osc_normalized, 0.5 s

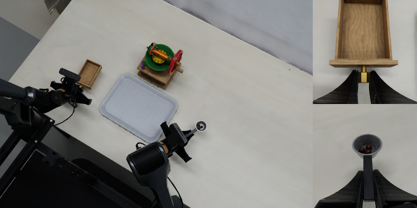R 276 -221 59, 80 -35 -49, -41 -91 -2, 11. L 203 230 57, 56 7 -83, 10 -99 -2, 14. Camera -31 -272 1307, 26 17 -95, 54 -84 0

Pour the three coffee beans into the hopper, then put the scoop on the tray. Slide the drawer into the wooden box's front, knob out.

[0.000, -0.003, 0.000, 0.000, 0.000, 0.000, 0.99, 0.003, -0.001, 0.001, 0.000, 0.000, 0.000, 0.91]
